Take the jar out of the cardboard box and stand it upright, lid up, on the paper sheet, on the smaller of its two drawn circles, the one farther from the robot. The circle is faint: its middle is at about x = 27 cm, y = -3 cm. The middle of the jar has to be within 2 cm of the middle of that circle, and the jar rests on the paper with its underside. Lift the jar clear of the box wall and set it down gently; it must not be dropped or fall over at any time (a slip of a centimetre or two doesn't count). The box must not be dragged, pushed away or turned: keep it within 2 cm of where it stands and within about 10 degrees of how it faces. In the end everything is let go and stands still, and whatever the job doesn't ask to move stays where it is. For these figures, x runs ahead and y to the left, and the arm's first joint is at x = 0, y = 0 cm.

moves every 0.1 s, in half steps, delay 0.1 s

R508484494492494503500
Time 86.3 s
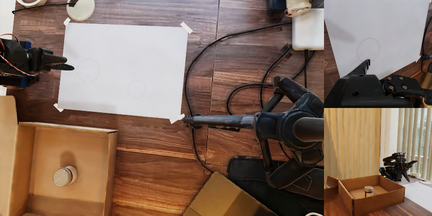C581 R432645281559581495420559512115

R516472488485488506500
R525464470476484507489
R530460456470482509488
R526466447470486514484
R521474440472488515491
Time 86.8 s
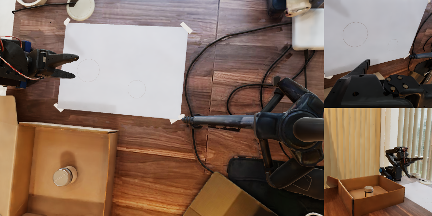C581 R438635273554583485416552487102

R514486458483492510495
R506492454483496510491
R503492436479494515492
R502494444482494513495
R494498443483496514491
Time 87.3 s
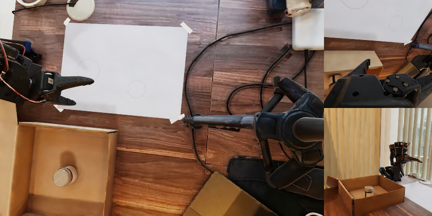C581 R440631259546585473412539473090

R487502433483496517492
R484504430483496517495
R491502460490498510500
R482506461493500510493
R472510444490498517493
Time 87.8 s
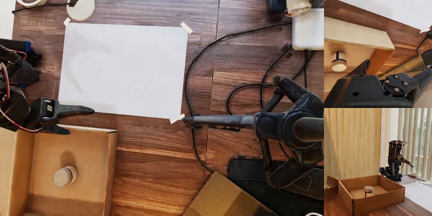C581 R437631245537585464409525465081

R466512436490500517500
R479508461494500509500
R473512465495502511495
R459516453493502515495
R455518451493502515500
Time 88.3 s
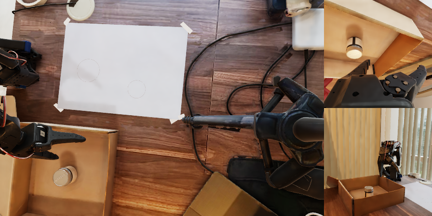C581 R429633232526586457407511465073

R471512467497500510500
R473514475499504508500
R470516479497504507500
R472516481499504506500
R477514485499502506500
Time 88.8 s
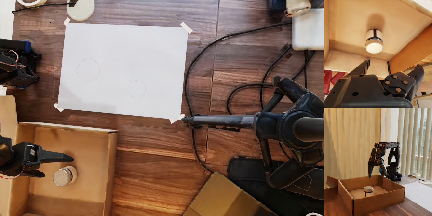C581 R422635225520586453406504467072

R481512487499502506500
R483512490
R487508492
R487508492500502503500
R490508493
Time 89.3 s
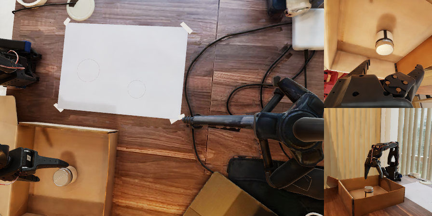C581 R418636222517586452405501469072

R497506500501498502500
R503506505
R503506505
R501504504
R498504501
R500504503
R498504501
R500506503
R500504503
hold
R498504501
hold
R498504501
R498504501
R500506503
R500504503
hold
R498504501
R498504501
R498504501
R500504503
R500504503
R498506501
R500506503
R498504501
hold
R500504503
R504522495501498502500
R506542488
R509550491504498502494
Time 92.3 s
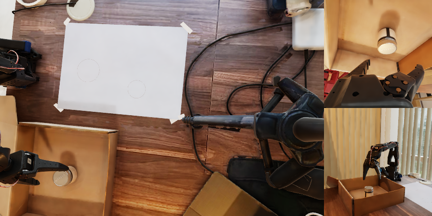C581 R419639219517585450405500469072

R508544497504496502494
R506538498504496502495
R504532499
R502520503
R505516504503496500494
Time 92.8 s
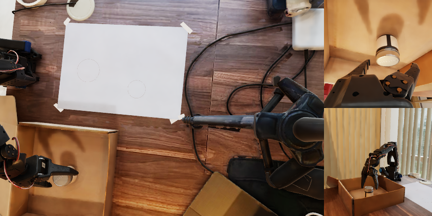C581 R420646217517585451405500468066

R507520503503496500494
R505522504
R505520504501496502500
R505516504
R505512507504496502493
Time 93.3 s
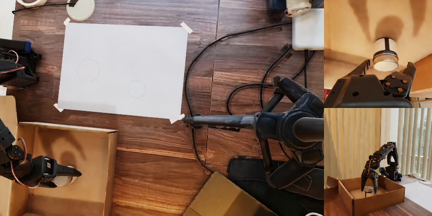C581 R422649217518585451406500466060

R507508507504496502493
R505506507503496500460
R499508506501498502460
R498506504501500502460
R498504504501500502461
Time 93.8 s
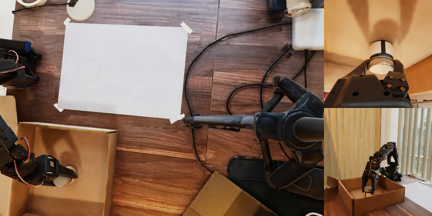C581 R423650217519586452406500465040

R497504502501500502461
R498506504501500502461
R498504504
R497504502
R498504504
R498504504
R497504502
R498506504
R500506503
R498504504
R498504504
R500504503
R498504504
R497504502
R498506504
R498506504
R498504504
R498504504
R498506504
R498506504
R498506504
R498506504
R498504504
R498486504
R498466504
R507440507501494502490
R518412502494492499490
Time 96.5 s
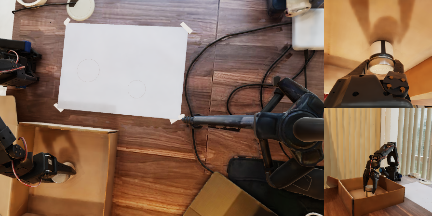C581 R422646220517589458407501464040

R541410512493482497490
R557418525493474497490
R562442532496472498490
R558462532495472496490
R547478531497476500490
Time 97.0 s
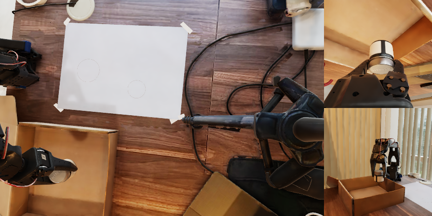C581 R436629226527588460416501445040

R546486533497476500490
R550492543499472498490
R542494539499476498490
R538498539499478498490
R544500547499474498490
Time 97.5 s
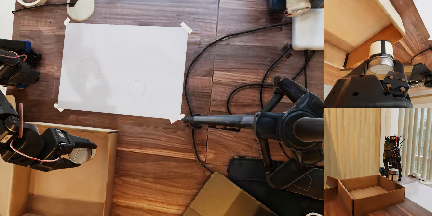C581 R447627236535588467430501429040

R536502543499476498490
R530506542499478498490
R536510550498474497490
R532508548498476497490
R527514547499478498490
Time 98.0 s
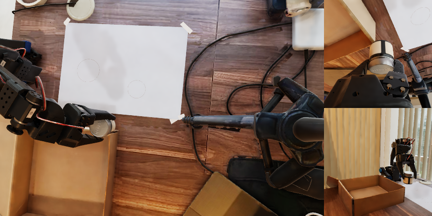C581 R457631250541588477449501414040

R527520555499474498490
R523520553499476498490
R518528546498478497490
R518536549498478497490
R513538549499478498490
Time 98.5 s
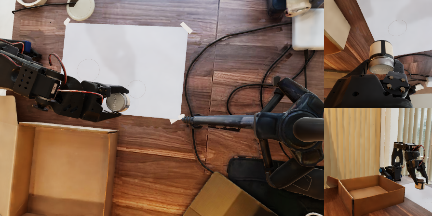C581 R462638262545588485466501406040

R510520527499488498490
R503524515500494500490
R505530514499494498490
R502532516498492501490
R500522510
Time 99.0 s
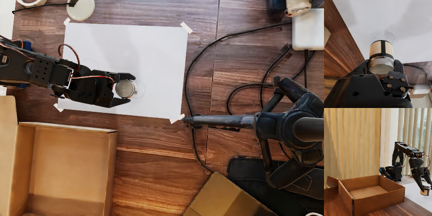C581 R464645267547588488474501404040

R498518501
R499516496500502500490
R498514497
R498512497
R499514498
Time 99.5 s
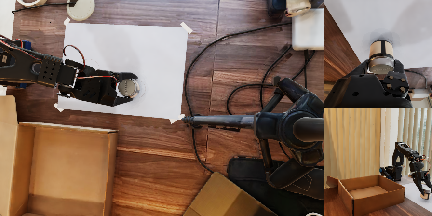C581 R464648268546588488474501403040

R497516500
R497516500
R497512500
R497506500
R497504500
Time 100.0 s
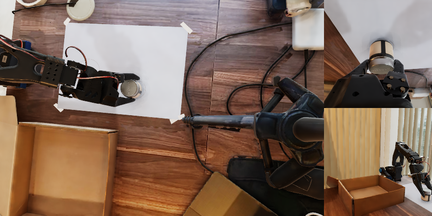C581 R465650267549586488474501403040

R497504500
R496506501
R494506499
R497504500
R497504500
R496506501
R496506501
R497504500
R497504500
R497504500
R496504501
R496506501
R497506500
R497504500
R496506501
R496504501
R497504500
R497504500
R496506501
R497504500
R497504500
R497504500
R498504501
R497504500500500500522
R496506501498500501522
R497504500498500501520
R497504500500500503506
R497504500
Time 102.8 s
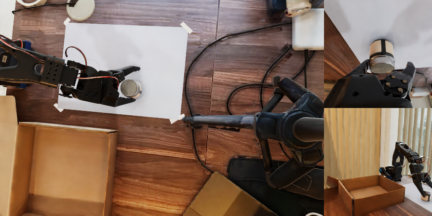C581 R465649267549586487474501403060

R496506501
R496506501
R496506501
R494502495500502503500
R492500489500504503500
R483480493
R474460501
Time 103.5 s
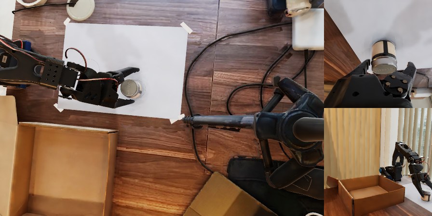C581 R463648266547587487472501404060

R467440506
R463434510
R468438503499502498500
R474446499498504494500
R487476499499500498500
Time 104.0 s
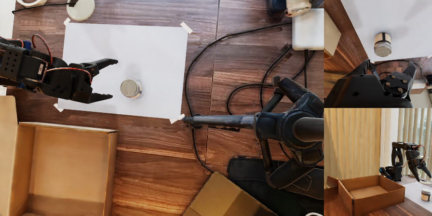C581 R455632268548587486472501404060

R497504502
R498510504
R497508502
R497504500
hold
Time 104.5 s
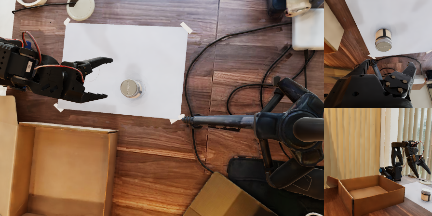C581 R455631268549586486471501404060

R500506500
R500506500
R497504500
R497504500
hold
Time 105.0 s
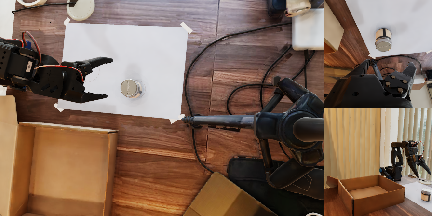C581 R455631268549586486471501404060

R497506500
R497504500
R498506501
R498506501
R497506500
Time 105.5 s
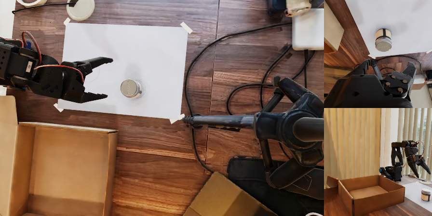C581 R455631268549586486471501404060

R499504498
R500504500
R498504501
R497504500
R497504500
R498504501
R498504501
R499504498
R499504498
R498504501
R498506501
R497504500
R497504500
R497504500
R497504500
R498504501
R498506501
R497506500
R497504500
R497506500
R498506501
R497506500
done
